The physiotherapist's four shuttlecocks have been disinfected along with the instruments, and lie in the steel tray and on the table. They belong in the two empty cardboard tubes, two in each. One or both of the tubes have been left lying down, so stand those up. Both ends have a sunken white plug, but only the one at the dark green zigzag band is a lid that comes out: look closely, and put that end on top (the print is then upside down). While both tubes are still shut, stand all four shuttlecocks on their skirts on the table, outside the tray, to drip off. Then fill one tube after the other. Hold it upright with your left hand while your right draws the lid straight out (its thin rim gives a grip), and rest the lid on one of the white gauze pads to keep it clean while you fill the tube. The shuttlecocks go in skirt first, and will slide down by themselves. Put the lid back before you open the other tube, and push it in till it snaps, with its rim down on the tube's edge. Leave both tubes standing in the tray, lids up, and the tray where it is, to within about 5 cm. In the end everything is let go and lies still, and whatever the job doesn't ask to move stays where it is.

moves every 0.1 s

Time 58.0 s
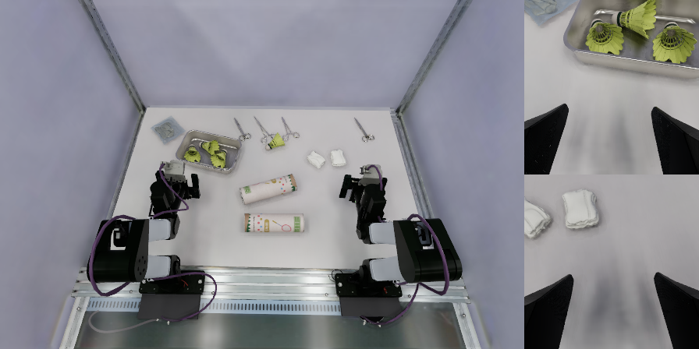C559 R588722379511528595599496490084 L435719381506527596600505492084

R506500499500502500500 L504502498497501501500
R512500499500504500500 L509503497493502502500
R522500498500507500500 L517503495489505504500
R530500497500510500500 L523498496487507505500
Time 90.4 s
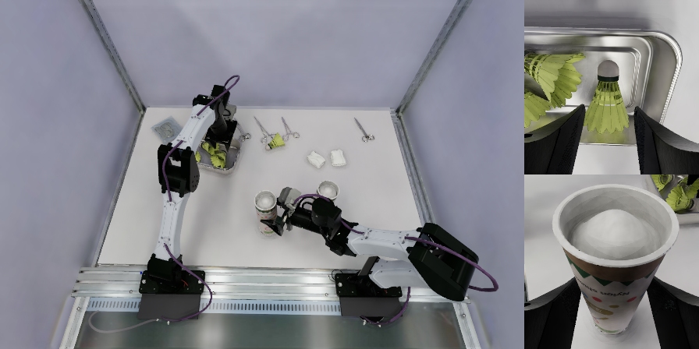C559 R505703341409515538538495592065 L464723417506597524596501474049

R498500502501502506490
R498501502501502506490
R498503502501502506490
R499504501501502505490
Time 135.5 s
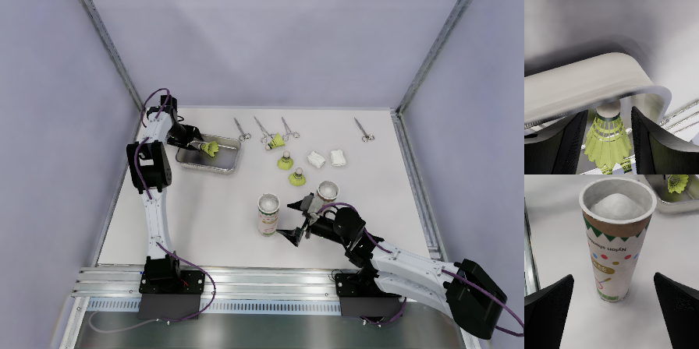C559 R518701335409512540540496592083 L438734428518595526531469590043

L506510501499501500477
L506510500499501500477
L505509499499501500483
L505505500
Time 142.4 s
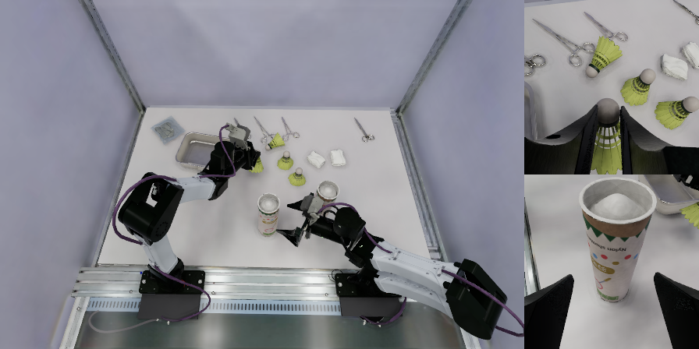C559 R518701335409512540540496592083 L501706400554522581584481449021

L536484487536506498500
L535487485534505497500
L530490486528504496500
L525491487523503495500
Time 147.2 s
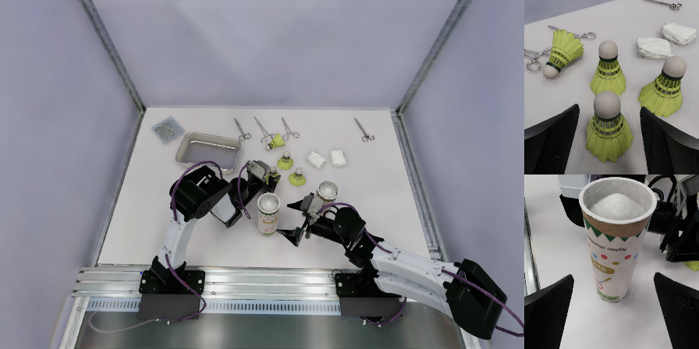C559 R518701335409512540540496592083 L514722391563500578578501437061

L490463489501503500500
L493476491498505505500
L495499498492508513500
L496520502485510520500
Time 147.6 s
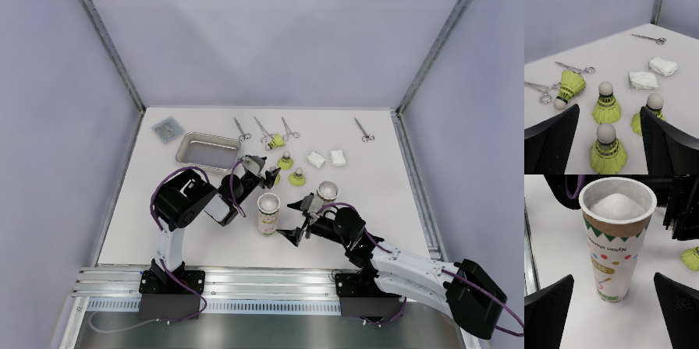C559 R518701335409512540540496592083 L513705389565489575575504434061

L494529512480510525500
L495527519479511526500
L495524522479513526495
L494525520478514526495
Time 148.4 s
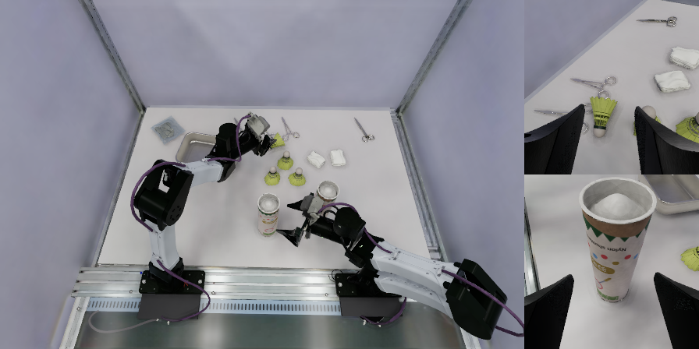C559 R518701335409512540540496592083 L512695411577509563561519423050

L490581499468513519495
L491571485471509515500
L491557486474509512500
L491547498477507510495
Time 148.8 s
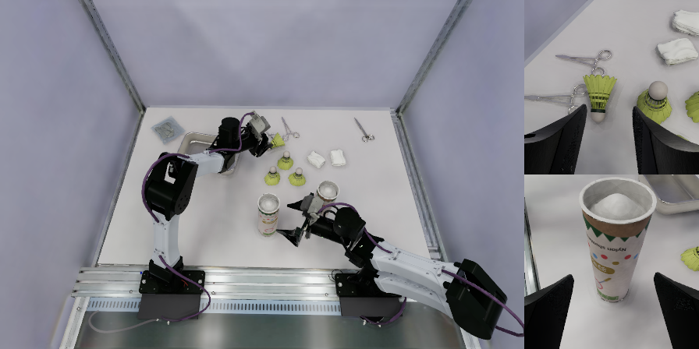C559 R518701335409512540540496592083 L511708416580525555553515416045

L490549507477507509495
L486555507476505509500
L484555500475504509500
L487547493477504508500
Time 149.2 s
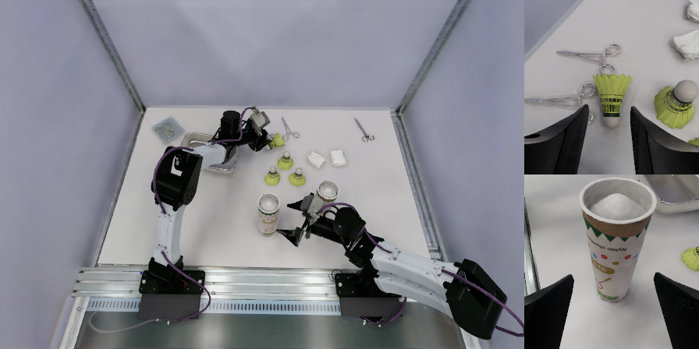C559 R518701335409512540540496592083 L510715425580530551550512414041

L490539490479504507500
L491533489480503506500
L490532490481502505500
L489533490481502505500
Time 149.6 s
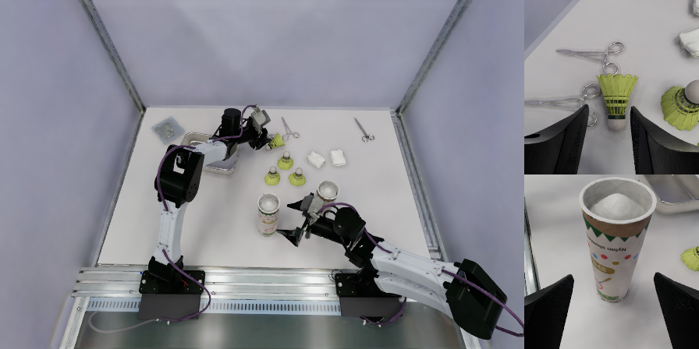C559 R518701335409512540540496592083 L510716427581531550549512414041

L488534490481501505500
L489534490481501505500
L489532490481501505500
L489531488481502505500
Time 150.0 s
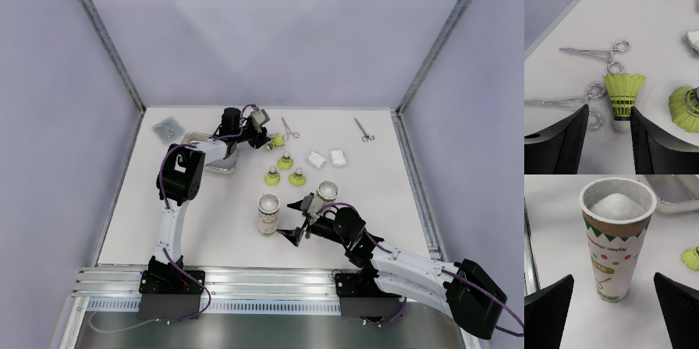C559 R518701335409512540540496592083 L510718430581531550549511414041

L490530485481502505500
L490530483481502505500
L490530481481502506500
L490529481481502506500
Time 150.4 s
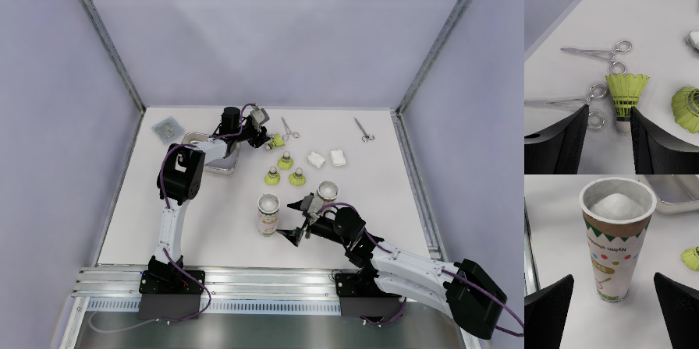C559 R518701335409512540540496592083 L509718431581532550549511414041

L490529481481502505500
L491528482482501505500
L492528482483501505500
L494527482484500505500
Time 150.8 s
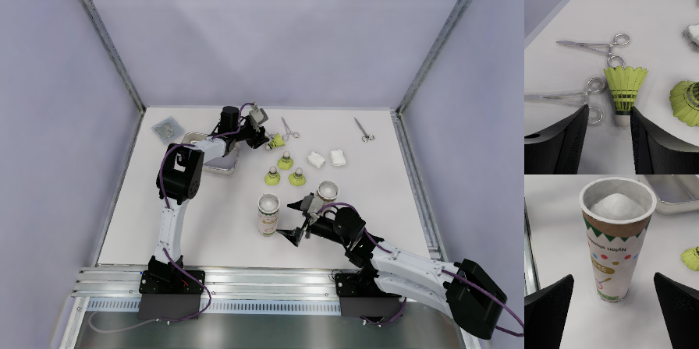C559 R518701335409512540540496592083 L508720430581535548548507413041

L495523483486500504500
L496519486488500504500
L497516488490500503500
L497513490492500503500
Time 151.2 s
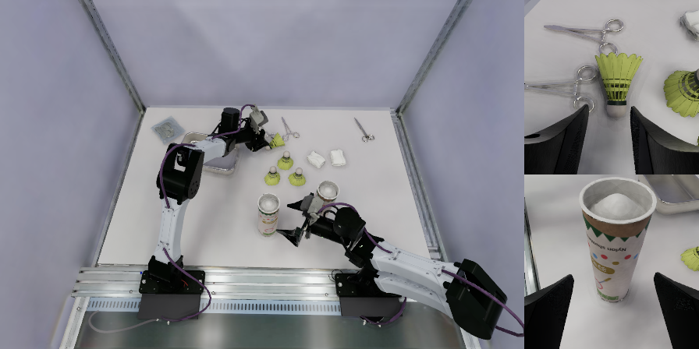C559 R518701335409512540540496592083 L507723427580540545548502412041

L498509493494500502500
L499505496496500501500
L500502498
hold
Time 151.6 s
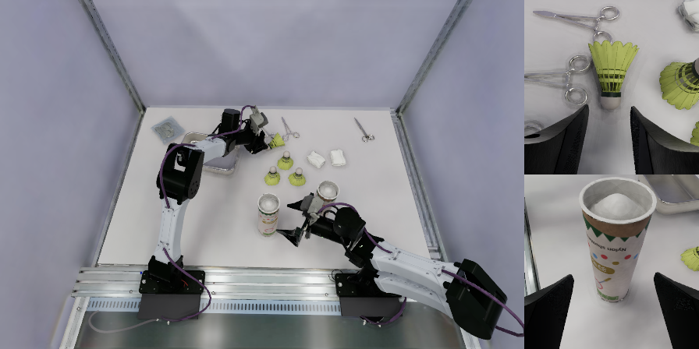C559 R518701335409512540540496592083 L507726425579543543548499412041

L501498501
L501498501
L501498501
L501498501
L501498501
L500498502
L500498501
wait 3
R501499499498500498500 L503504503
R502498498496500495500 L506509505502499500500
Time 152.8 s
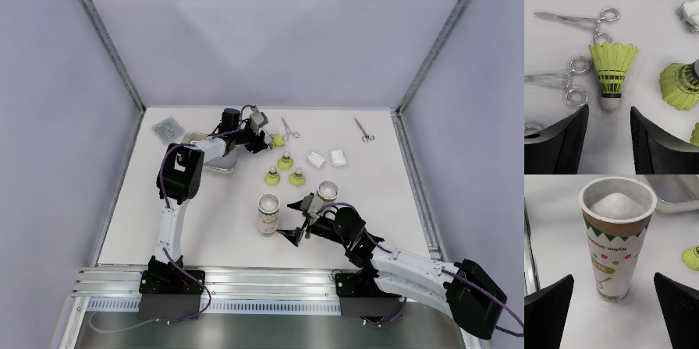C559 R518702335409513540540497592083 L507726426580543543548499412041

R504496497493501491500 L510517508
R505490497492501489500 L512522509
R506489496490502486500 L513521509
R509495495489502483500 L514516508
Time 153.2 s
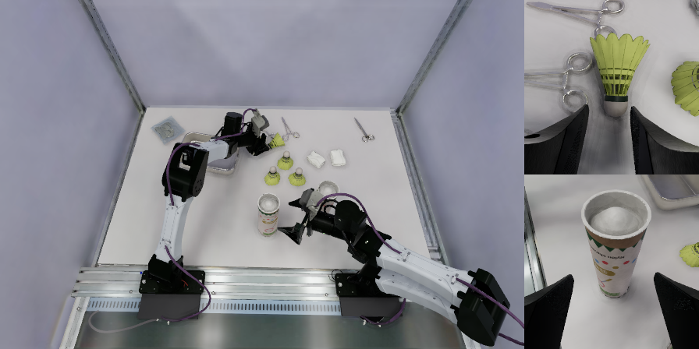C559 R519696335411520540540499591083 L509733428580543542548498412041

R512499493487503480500 L514512506
R514500490487502478500 L514511507502499501500
R515494489487502477500 L510508506
R515489489487501476500 L507505504
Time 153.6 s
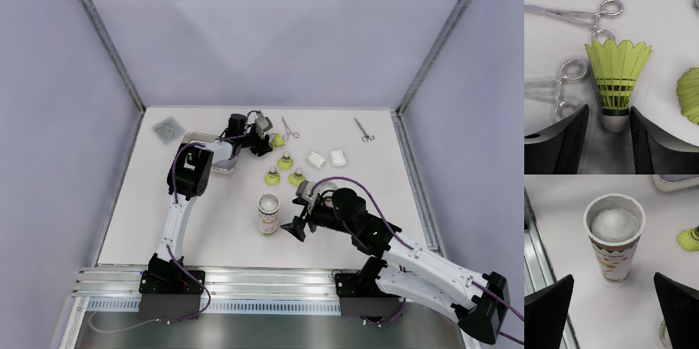C559 R521691334415534539542501591083 L512735429580542542547498412041

R515484489487501476500 L504504501
R515482488487500475500 L503504500
R514479488489499476500 L503504500500498502479
R512475488490499478500 L503504500500498502479
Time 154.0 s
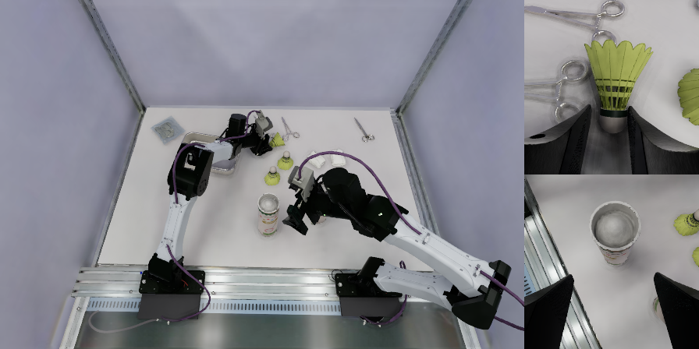C559 R522679333424554535543502590083 L512736430580542543548499412029

R506474491494498484500 L503504500500498501484
R501475494496498489500 L502504499
R502489495497499492500 L500504499
R504498495498499493500 L499504499
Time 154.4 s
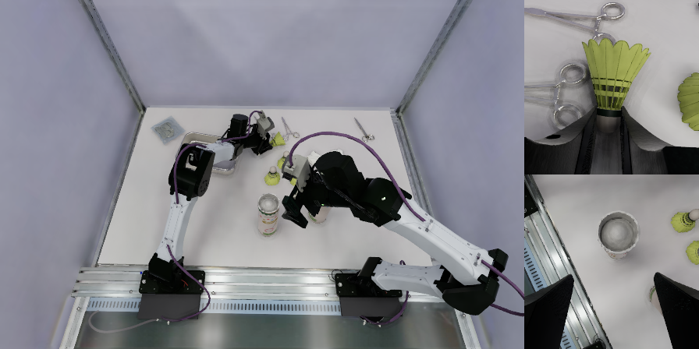C559 R521670333428561532542502591083 L513736430579542544549500413020

R505503495498499495500 L498504499
R504503495499499496500 L498504499
R502500497500499497500 L496500497
R502499498 L494497495499501501500
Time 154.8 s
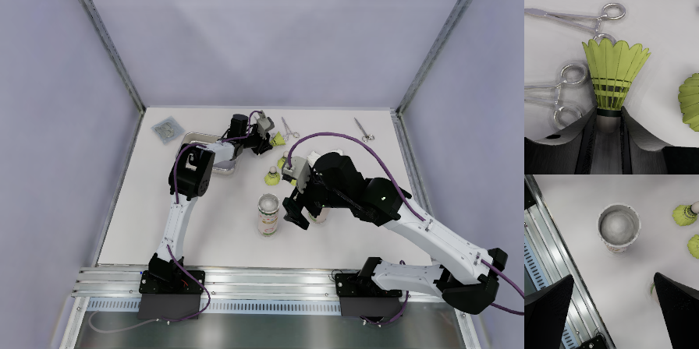C559 R522671332430564532542502591083 L513736430579542544549500413020

R501498498 L490491492
L487486488498502501500
L484481487497502501500
L483477487497502501500
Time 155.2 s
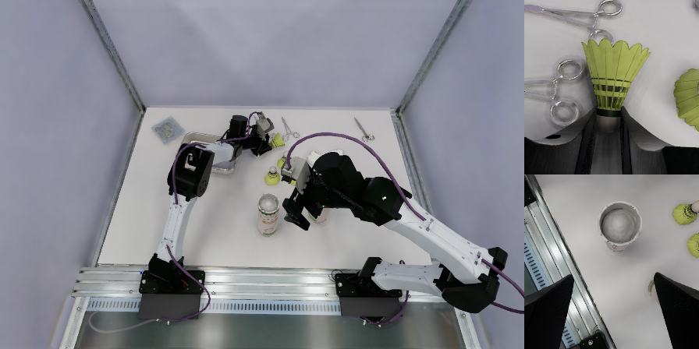C559 R522671331430565531542501591083 L512736429579542544549500413020

L484473488498502501500
L485472491
L487469494
L489467497503502499500
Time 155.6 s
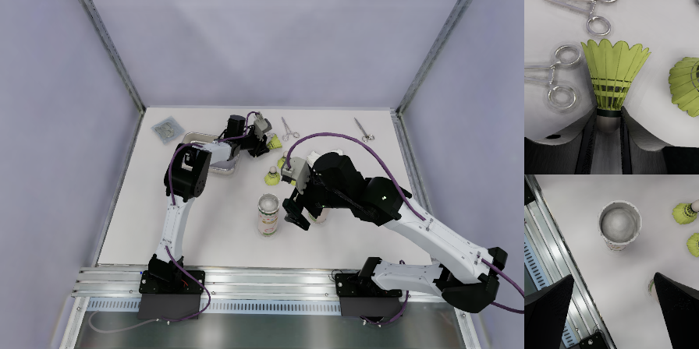C559 R522671331431565531542501591083 L509735426578546542549497413020

L491464498504502498500
L491462498505502498500
L491460499505502497500
L492463500505502497500
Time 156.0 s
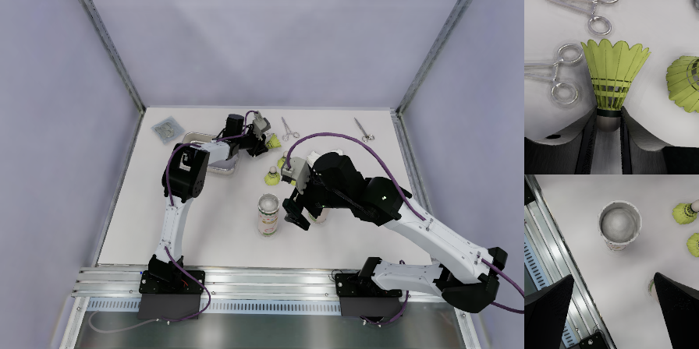C559 R522671331431565531542501591083 L508734425578546543550497413020

L493466500505502498500
L494470499504502498500
L495471499504503498500
L495471499504503498500
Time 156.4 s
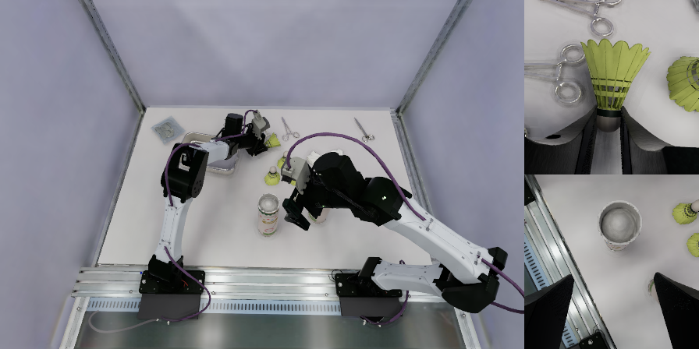C559 R522671331431565531542501591083 L508732426578546543550497413020

L495470499504503498500
L496471500504502498500
L498477500504502498500
L500488499
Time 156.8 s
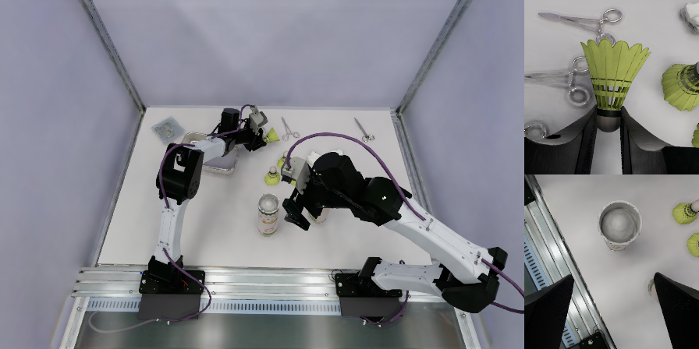C559 R522671331431565531542501591083 L506725426579543544549499413020

L501501498
L500508498
L500508499
L500507500
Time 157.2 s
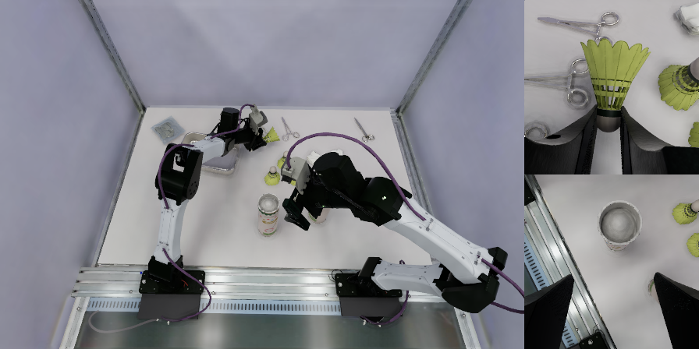C559 R522671331431565531542501591083 L506723426580542543548500412020

L500506500
L500506501
L500506501
L500506501
L500506501
L500505501
L497505499499499504500
L494506497499498507500
L487506493499498513500
L480504491499498519500
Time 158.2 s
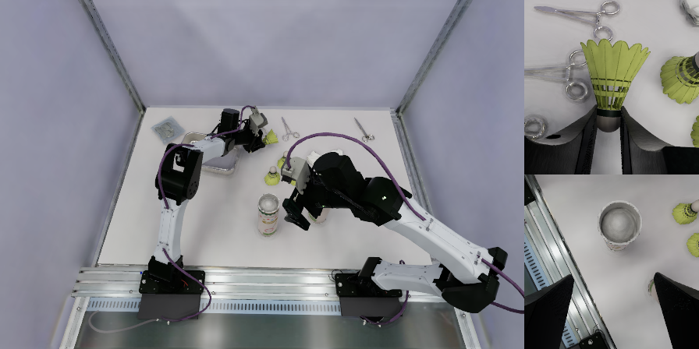C559 R522671331431565531542501591083 L505727424577548542548501412020

L474498488500498524500
L472488486501500528500
L472474487504502529500
L474465488506504529500
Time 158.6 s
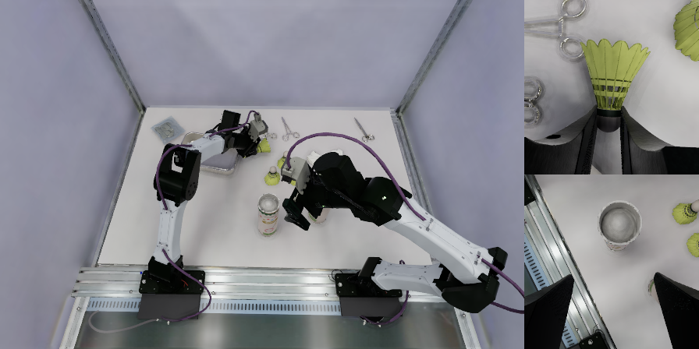C559 R522671331431565531542501591083 L497732420565565539547506412020

L476462486506506529500
L476465483504507530500
L477468482503507530500
L477468482503508530500
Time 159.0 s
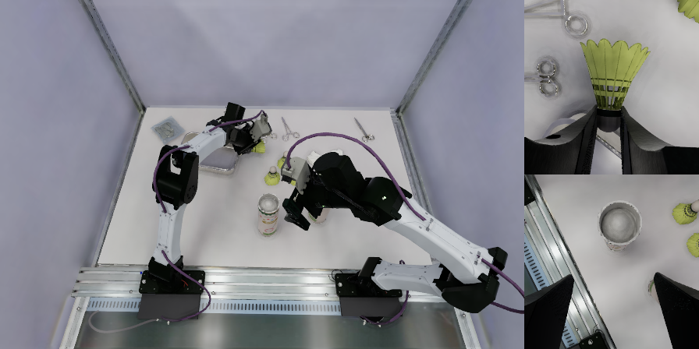C559 R522671331431565531542501591083 L491726417549579537538520410020

L478468481503509530500
L479466482504510529500
L481467482504511529500
L482468481503511528500
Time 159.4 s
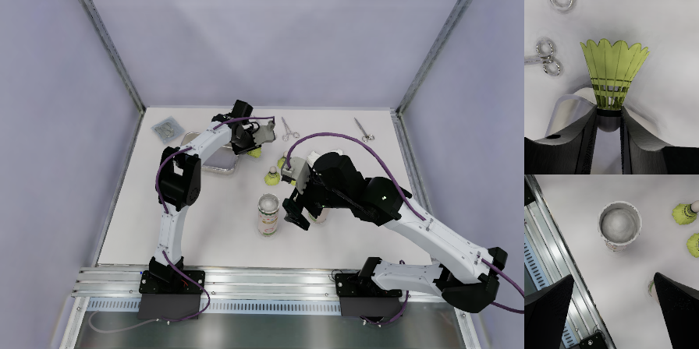C559 R522671331430565531542501591083 L486722412529590533520528406020

L484469480503512528500
L486470481503512528500
L487474480503513528500
L488475480502513528500
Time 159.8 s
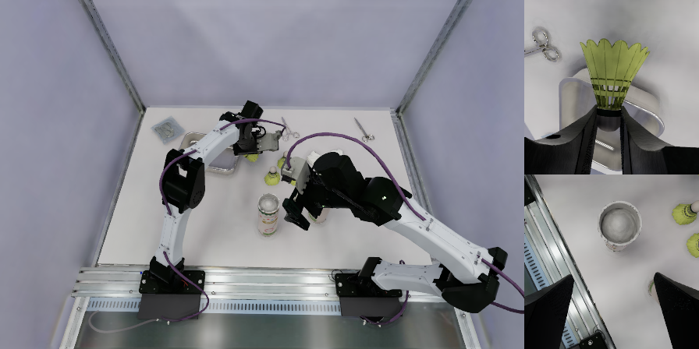C559 R522671331430565531542501591083 L485719408511594531501531405020

L489478480502513528500
L489479480501513528500
L491482480501514528500
L491485479500514528500
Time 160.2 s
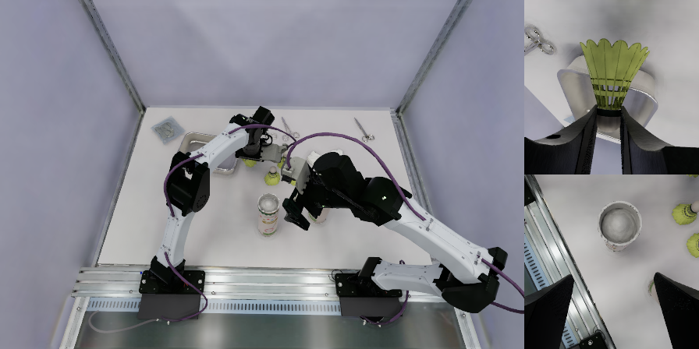C559 R522671331430565531542501591083 L484716403497595531484530406020

L493487480500515528500
L493489479500515529500
L493491479499515529500
L493494478498515530500
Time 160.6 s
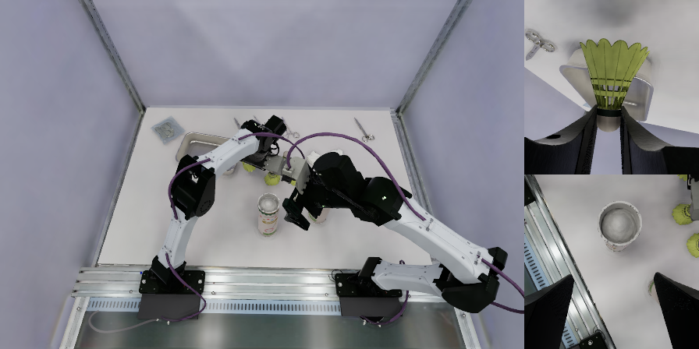C559 R522671331430565531542501591083 L486713398482593533464526410020

L491497477497516531500
L490500477496516532500
L491502477496516530500
L493502478496515528500
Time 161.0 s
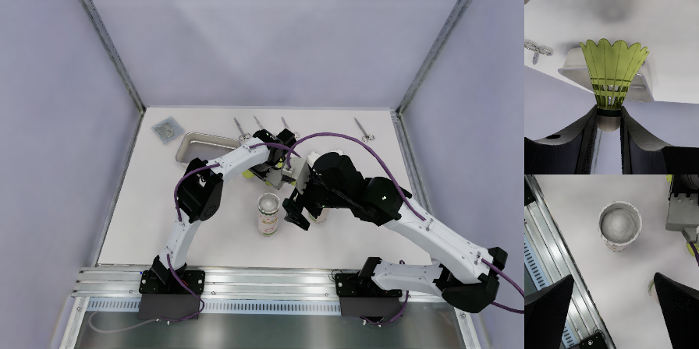C559 R522671331430565531542501591083 L488714392467588536445513417020

L495503482497512523500
L497504486499509518500
L495509490499506514500
L492513491499504512500
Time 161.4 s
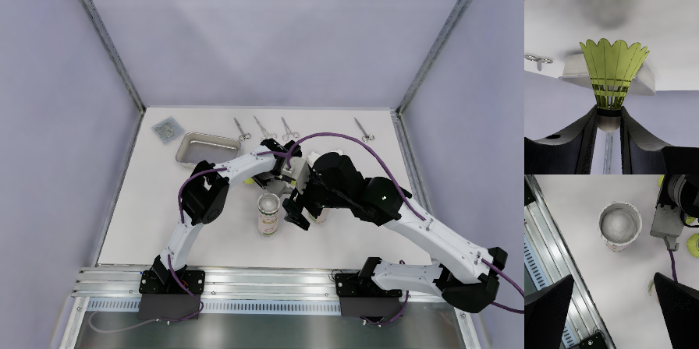C559 R522671331430565531542501591083 L488717388461585536438505422020

L492513493499503511500
L494511496500503509500
L496509497501503508500
L496504498501502507500
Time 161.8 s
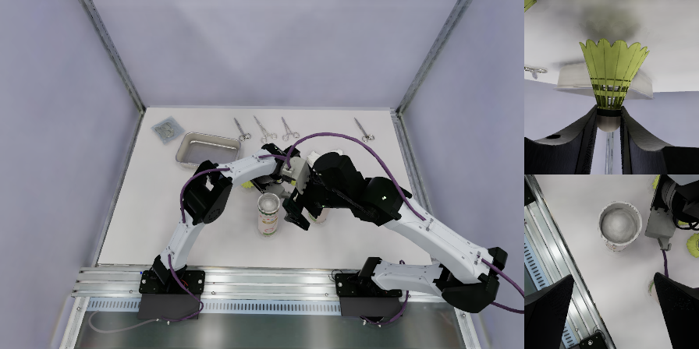C559 R522671331430565531542501591083 L488721387459584535438502422020

L496504498501502507500
L496505498501502507500
L496504498501502507500
L494505496501502508500
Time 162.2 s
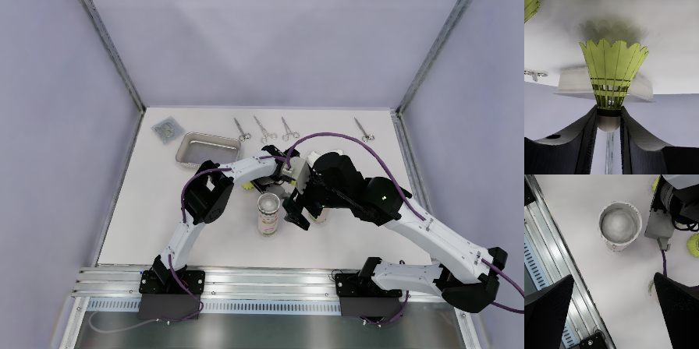C559 R522671331430565531542501591083 L488723387459584535437503422020

L494505496500502508500
L493504495500502508500
L494501496500502508500
L495499496501502508500
